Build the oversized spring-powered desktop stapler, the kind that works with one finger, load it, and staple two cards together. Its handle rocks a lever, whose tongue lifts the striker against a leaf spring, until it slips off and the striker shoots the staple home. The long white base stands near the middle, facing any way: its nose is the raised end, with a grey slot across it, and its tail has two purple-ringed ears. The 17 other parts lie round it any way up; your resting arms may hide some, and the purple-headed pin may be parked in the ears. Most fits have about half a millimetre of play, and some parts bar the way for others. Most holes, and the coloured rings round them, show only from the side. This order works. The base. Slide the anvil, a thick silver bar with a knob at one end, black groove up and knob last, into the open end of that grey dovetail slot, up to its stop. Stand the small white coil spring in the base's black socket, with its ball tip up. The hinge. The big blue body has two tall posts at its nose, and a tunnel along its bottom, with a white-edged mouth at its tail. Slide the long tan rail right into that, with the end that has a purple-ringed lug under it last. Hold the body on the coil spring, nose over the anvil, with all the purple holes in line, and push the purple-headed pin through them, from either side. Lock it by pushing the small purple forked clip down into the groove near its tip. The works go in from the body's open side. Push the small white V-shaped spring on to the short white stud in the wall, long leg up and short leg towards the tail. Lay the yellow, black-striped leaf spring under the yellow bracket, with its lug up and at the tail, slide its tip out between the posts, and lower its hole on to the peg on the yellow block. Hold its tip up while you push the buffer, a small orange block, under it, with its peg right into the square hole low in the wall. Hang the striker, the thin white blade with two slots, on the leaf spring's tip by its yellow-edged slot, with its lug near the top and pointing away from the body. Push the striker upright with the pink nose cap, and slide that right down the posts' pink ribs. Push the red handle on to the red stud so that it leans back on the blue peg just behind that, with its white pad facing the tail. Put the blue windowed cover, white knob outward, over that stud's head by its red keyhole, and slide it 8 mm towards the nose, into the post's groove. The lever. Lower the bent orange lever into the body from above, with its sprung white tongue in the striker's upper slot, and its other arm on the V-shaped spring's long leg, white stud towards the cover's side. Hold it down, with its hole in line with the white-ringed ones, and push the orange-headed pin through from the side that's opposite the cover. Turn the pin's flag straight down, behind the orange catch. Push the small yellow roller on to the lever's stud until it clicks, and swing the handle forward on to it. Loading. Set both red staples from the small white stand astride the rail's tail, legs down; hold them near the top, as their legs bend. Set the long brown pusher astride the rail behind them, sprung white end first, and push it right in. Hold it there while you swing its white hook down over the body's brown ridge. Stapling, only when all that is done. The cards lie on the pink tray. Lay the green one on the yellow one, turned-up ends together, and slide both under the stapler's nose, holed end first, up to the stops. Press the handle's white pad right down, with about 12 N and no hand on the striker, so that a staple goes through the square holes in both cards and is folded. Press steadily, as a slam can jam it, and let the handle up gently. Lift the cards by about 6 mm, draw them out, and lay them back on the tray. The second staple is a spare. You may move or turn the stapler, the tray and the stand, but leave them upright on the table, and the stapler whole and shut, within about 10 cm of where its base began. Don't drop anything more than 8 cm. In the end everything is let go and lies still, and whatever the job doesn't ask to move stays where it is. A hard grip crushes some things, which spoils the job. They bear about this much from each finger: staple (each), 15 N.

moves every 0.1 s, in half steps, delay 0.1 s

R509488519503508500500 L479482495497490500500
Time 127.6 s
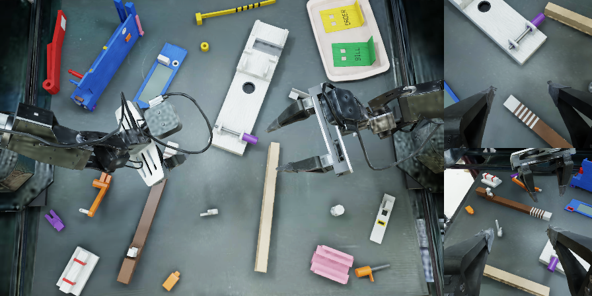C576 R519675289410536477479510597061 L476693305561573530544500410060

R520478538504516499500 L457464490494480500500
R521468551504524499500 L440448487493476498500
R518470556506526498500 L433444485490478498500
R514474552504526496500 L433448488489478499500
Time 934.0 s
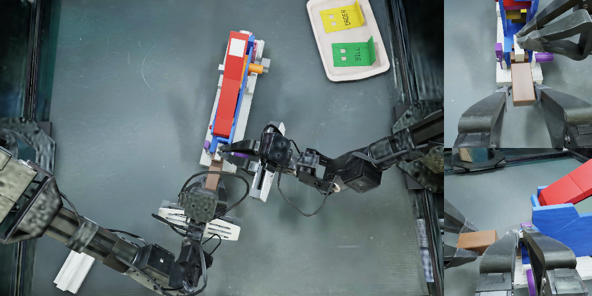C576 R495702296409528529531503595000 L490703284522545586597497476023

R498516504
R500518506
R498516504
R500518506
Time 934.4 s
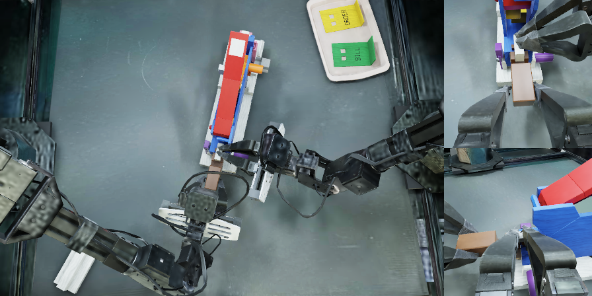C576 R495702296409527530531502595000 L490703284522545586597497476023

R498516504
R500516506
R500516503
R501516504
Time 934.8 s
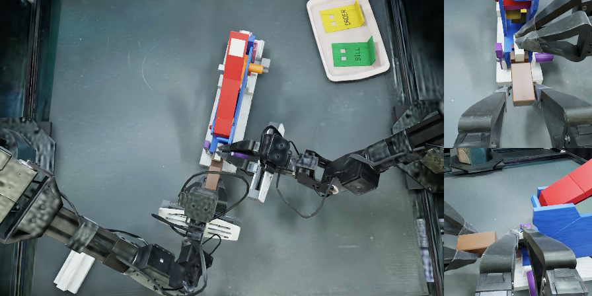C576 R495702296408527530532502595000 L490703284522546586597497476023

R503514503
R503512503
R503514503
R503514503
R504514504
R503514503
R503514503
R503514503
R503512503
R503512503
R504516504
R503514503
R503514503
R503516503
R503498503499502496522
R503482503499502496522
R515474502499502496517
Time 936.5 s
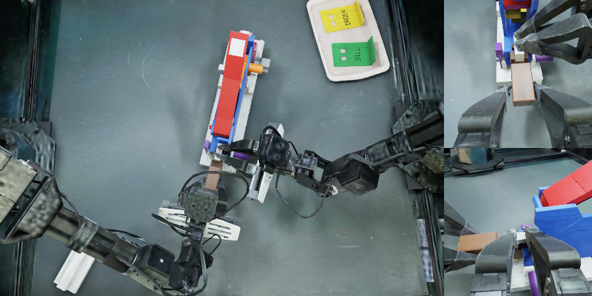C576 R495702295409529528530502595019 L490703284522546586597497476023

R528464507
R548454500
R563448492500504506500
R574450493497512503500
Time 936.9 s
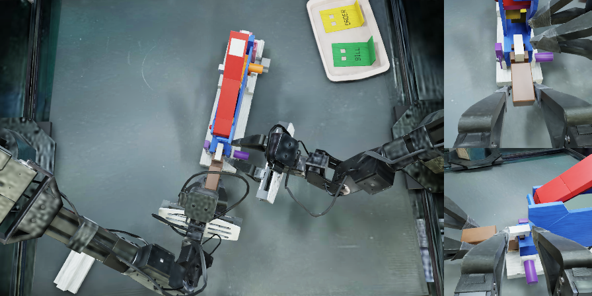C576 R502698295410531531533502594022 L490703284522545586597497476023

R580454496497516500500
R562464501496516498500
R563476516494520500500
R571486528495524497500
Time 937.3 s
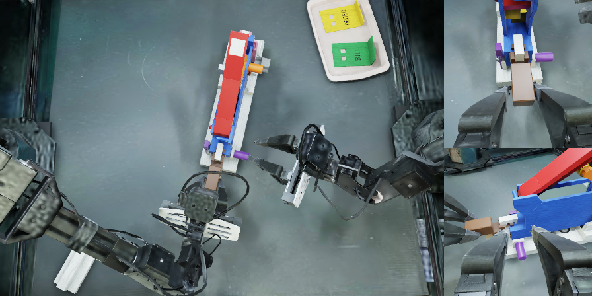C576 R514692295414533539542504590022 L490703284522545586597497476023

R577488533495526497500
R577494536495526497500
R577498541495528497500
R575504545496528496500
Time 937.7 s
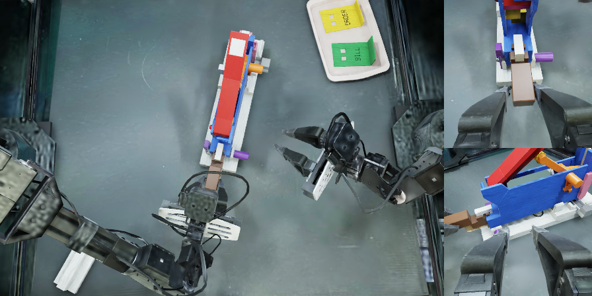C576 R527691301422537551557507582022 L490703284522545586597497476023

R574506547496528496500
R574510550498528494500
R572510551498528494500
R572514551498528494500
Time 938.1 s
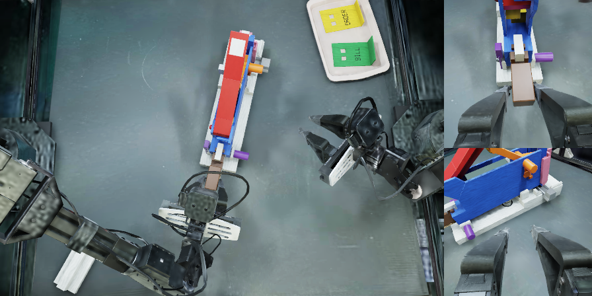C576 R540693310434542562571508570022 L490703284522545586597497476023

R571514552499528496500
R569516554499528496500
R545508535499518499500
R545510535497518497500
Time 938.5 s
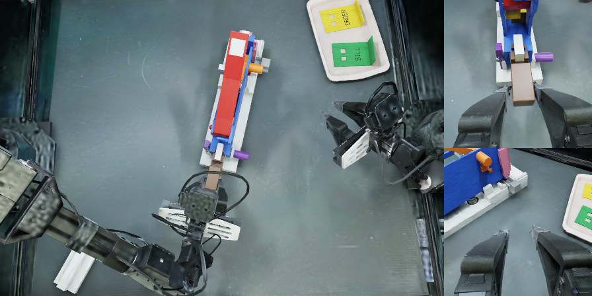C576 R551696318445545570581508558022 L490703284522545586597497476023

R554512546499522496500
R565516555499528496500
R566518559499530496500
R566520562499530496500
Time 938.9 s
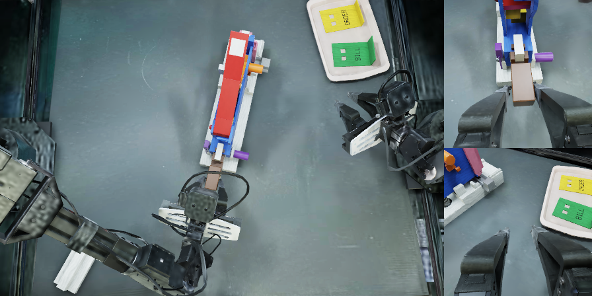C576 R561698325456548576588508547022 L490703284522545586597497476023

R565520560499530496500
R564520563498530494500
R564522563498532494500
R560524559498530494500
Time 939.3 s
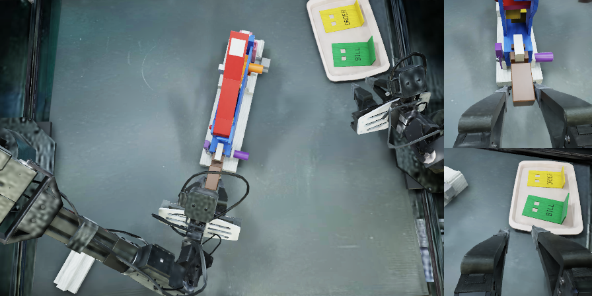C576 R571702336471551581595507529022 L490703284522545586597497476023

R555526556499528493500
R548528554500526494500
R540526548500522494500
R535522539500516494500
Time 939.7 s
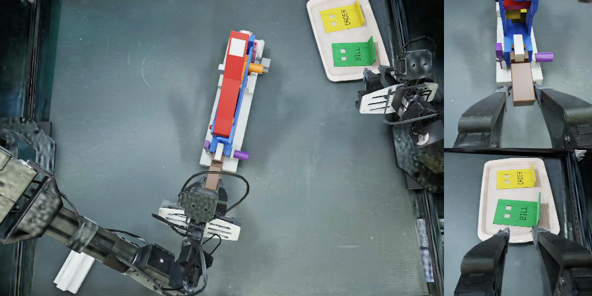C576 R579706344486553584599506513022 L490703284522545586597497476023

R523514525500510494500
R516514521500508494500
R513514521503508495500
R513514521502508496500
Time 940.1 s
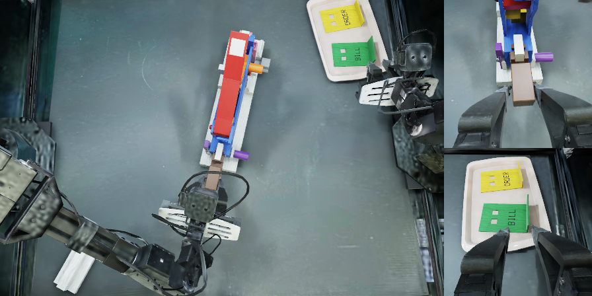C576 R582709348492554584600505507022 L490703284522545586597497476023

R510514518502506496500
R509512516502506496500
R508512515502506496500
R508512515500506497500
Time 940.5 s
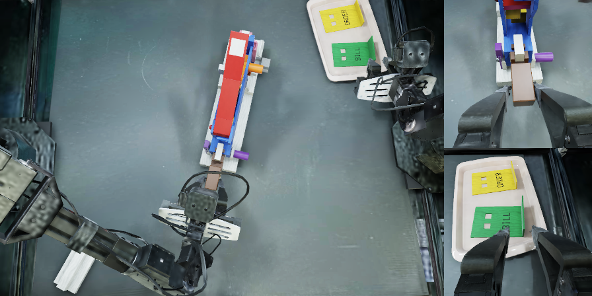C576 R583711351496554584600503503022 L490703284522545586597497476023

R504508510
R501504507
R498502504
hold
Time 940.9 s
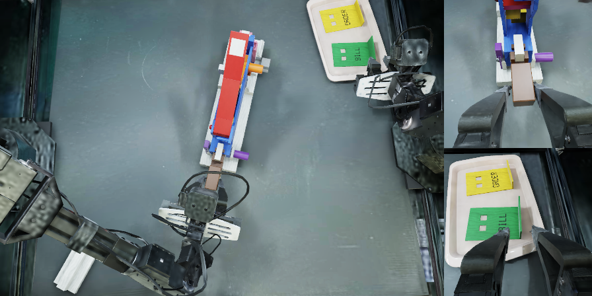C576 R584712352497554584600503502022 L490703284522545586597497476023

hold
hold
hold
hold
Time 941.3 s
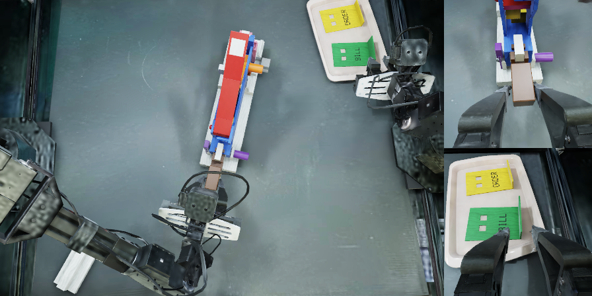C576 R584713352497554584600503502022 L490703284522545586597497476023

hold
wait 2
R501504513 L500500497499500501514
R504510526501500499500 L500500500501500501513
R505518536 L500502500500500500510
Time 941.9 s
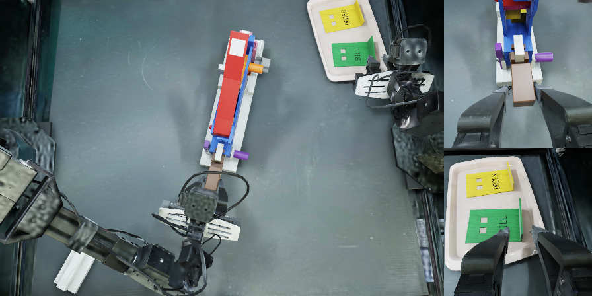C576 R584713354498553585600503501022 L490702284522545586597497476034

R502524538 L499506499
R500522533 L494498484
R497516524 L492490473
R496512514 L490488471
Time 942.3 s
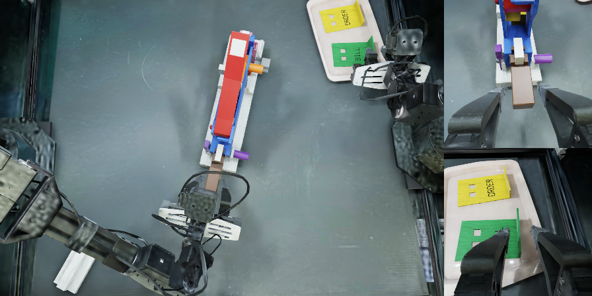C576 R584716361498553585600502501022 L490702283522545587597497477035

R498506507 L490488468
L493490471
L493492477
L493494480
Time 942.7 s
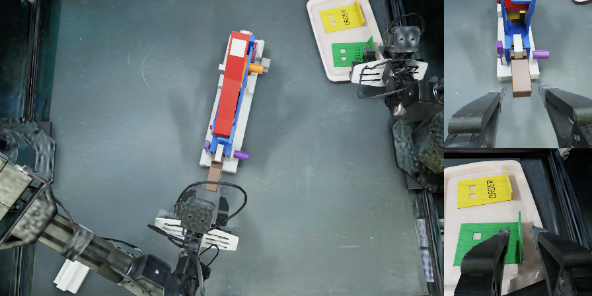C576 R584717362498553585600502501022 L489700279522545586597496477035

L494494481
L494494481
L494494481
L497494484
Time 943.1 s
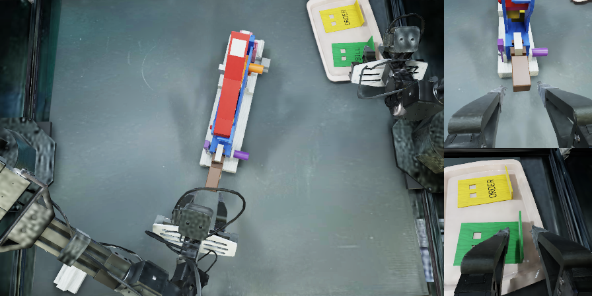C576 R584717362498553585600502501022 L488698276522545587597497477035

L498498489
L499500493
L498502494
L498502494
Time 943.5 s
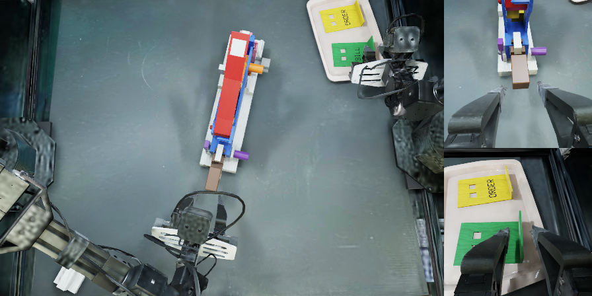C576 R584717362498553585600502501022 L488698275522545586597496477035

L497502497
L499502499
hold
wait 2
R500500500500500500478
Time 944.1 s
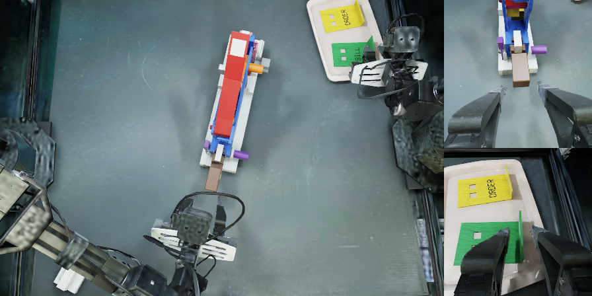C576 R584717362498553585600502501022 L488698275522545586597497477035

R501500499500500500478
R500500500500500500490
hold
hold
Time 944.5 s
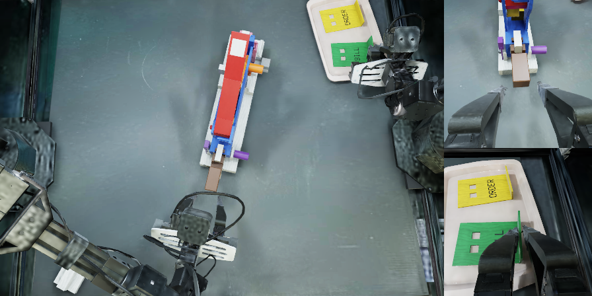C576 R584717362498553585600502501002 L488698275522545586597497477035

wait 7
R501482499
R500464500
R498446504500498503499
R494436508500496506499
R484442533501494510499
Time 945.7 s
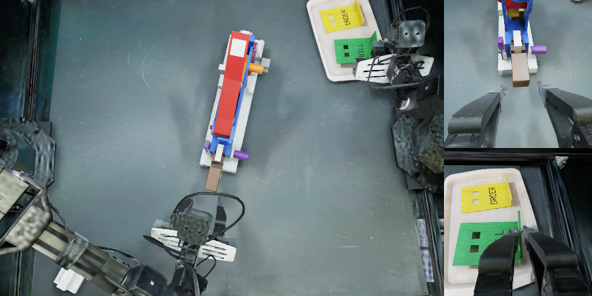C576 R585709362497553585600501504002 L488698275522545586597497477035

R473452557502490511499
R473466557501490507499
R469478565501488504499
R460488573503484503499
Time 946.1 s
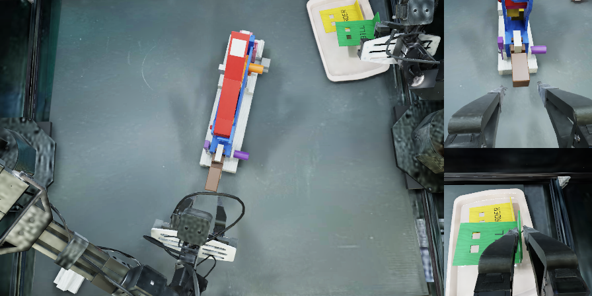C576 R582703370490553584600505509002 L488698275522545586597497477035

R471492558501488501499
R475506557500490497499
R471514555500488497499
R479512551500490497499
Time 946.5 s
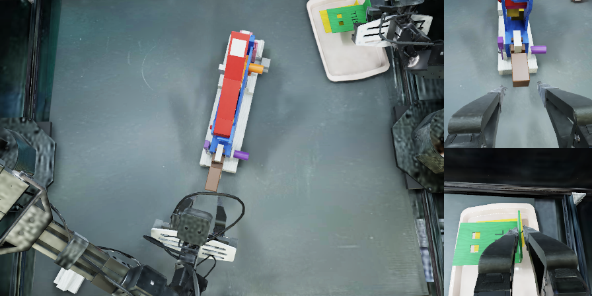C576 R578705380486553583599504515002 L488698275522545586597497477035

R486518539501494499499
R489522526501494499499
R492522521
R495516518
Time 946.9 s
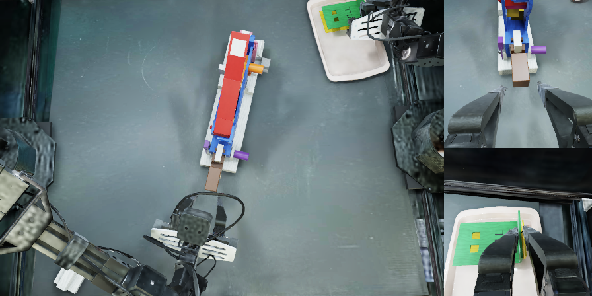C576 R578710384484554582598502518002 L488698275522545586597497477035

R496512514
R497510511
R497510511
R500512508
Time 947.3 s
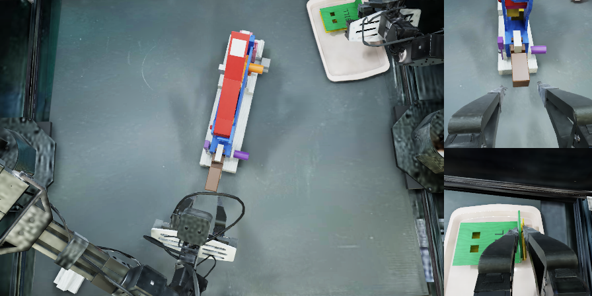C576 R578713385483554582598502518002 L488698275522545586597497477035

R500512508
R501510507
R500504506
R498500504
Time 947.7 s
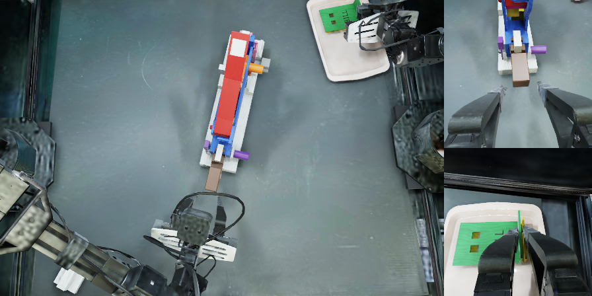C576 R578715386483554583598502519002 L488698275522545586597497477035

R498498504
R498498504
hold
R498498504
hold
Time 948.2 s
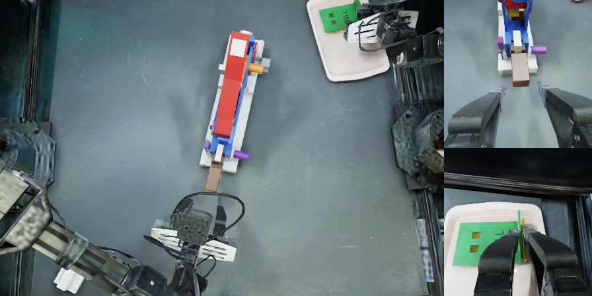C576 R578715386483554583598502518002 L488698275522545586597497477035

R500496503
R500498503
R497498503
hold
R499498501
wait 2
R501504501501500499499
R504510502503498497499
R504508502
R504504499
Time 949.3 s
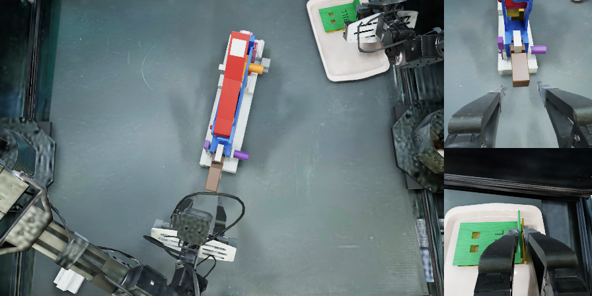C576 R578715387483552584598501519002 L488698275522545586597497477035

R506504498
R504504496
R504504496
R504502496
R504504496
R503506495
R503504497
R503502497
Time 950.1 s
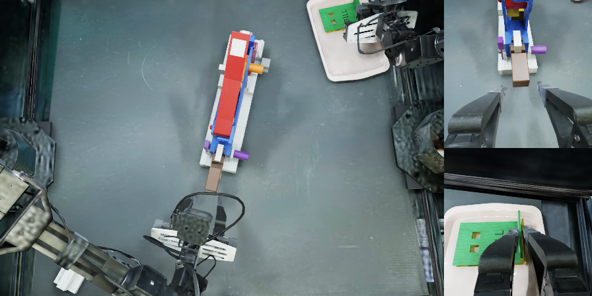C576 R578716387483552584598501519002 L488698275522545586597497477035

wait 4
R500500500
R501504499
hold
hold
hold
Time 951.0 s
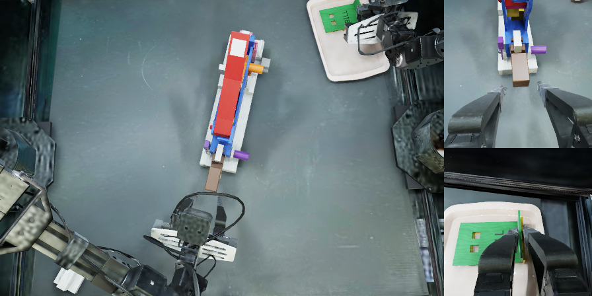C576 R578716386483552584598501519001 L488698275522545586597497477035

hold
R501502501500502500514
R501502501500500500514
R499500501500500500511
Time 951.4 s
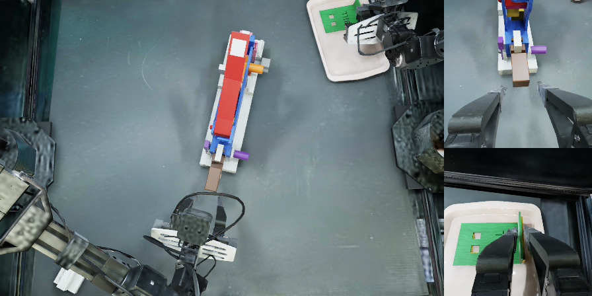C576 R579716386483552584598501519013 L488698275522545586597497477035

hold
R500506500
R501512501
R501514501
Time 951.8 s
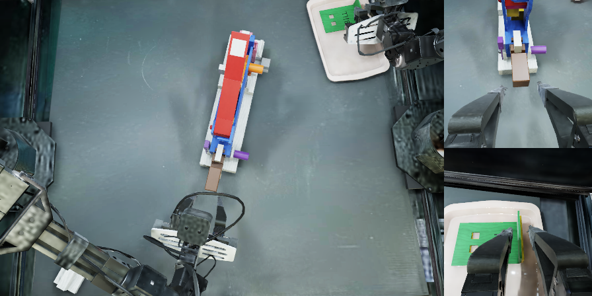C576 R579717386484552584598501519015 L488698275522545586597497477035

R501516501
R501510501
R501504501
hold
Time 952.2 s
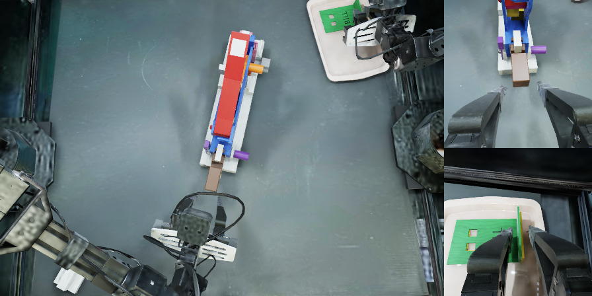C576 R579719386484552584598501519015 L488698275522545586597497477035

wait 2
R497486500
R494474500
R494476500
R494484500
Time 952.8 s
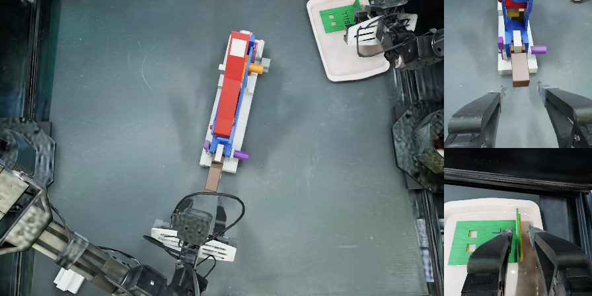C576 R579717386484553583598501518015 L488698275522545586597497477035

R493490501
R493492501
R492494500
R492492500
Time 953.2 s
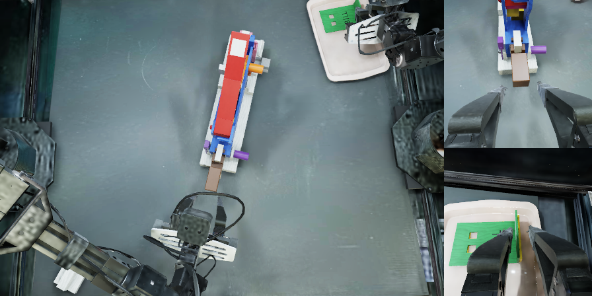C576 R579717386485553583598501518015 L488698275522545586597497477035

R493494501
R493496501
hold
hold
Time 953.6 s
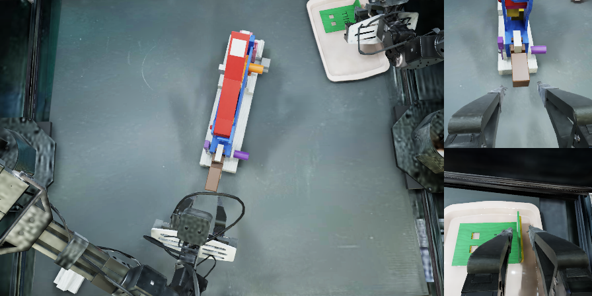C576 R579716386484553583598501518015 L488698275522545586597497477035

hold
hold
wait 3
R500500500500500500486
R501498501501500501486
